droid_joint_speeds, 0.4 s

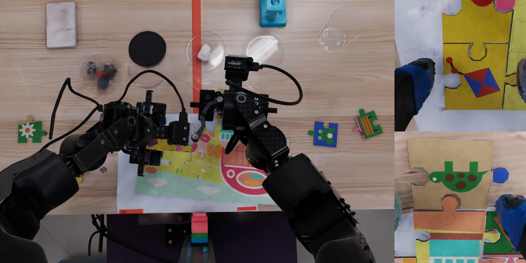R joints 26 6 -43 56 33 -35 -56, 308 -71 17, 22 -3 -98, -9 -100 1, 64. L joints -36 -29 75 67 -17 -44 34, 242 80 18, -3 -25 -97, -99 11 1, 54. Camera 160 3 848, 11 0 -99, -2 -100 0

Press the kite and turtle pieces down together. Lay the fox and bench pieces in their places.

[0.04, 0.00, 0.01, 0.00, 0.01, 0.01, -0.01, 0.59, -0.02, -0.06, 0.02, 0.06, -0.03, 0.01, -0.02, 0.64]
